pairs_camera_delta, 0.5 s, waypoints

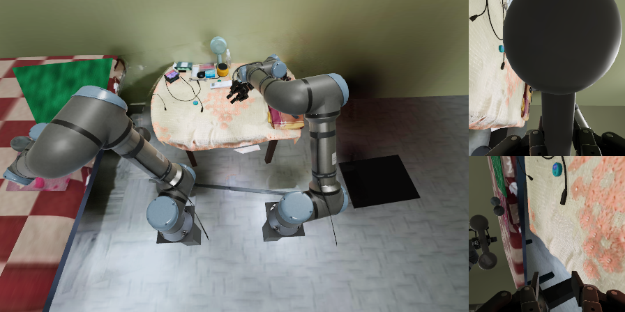R -22 -315 1148, -77 61 18, 47 35 81, 44. L -474 -153 947, 81 -49 32, 3 -52 -86, 32. Camera 1469, -1 -48 -88

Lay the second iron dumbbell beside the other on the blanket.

R: position x=+0 y=+0 z=+0 grip=+1 | L: position x=-187 y=+82 z=-47 rotation rx=+0.0 ry=-10.8 rz=-19.2 grip=-32
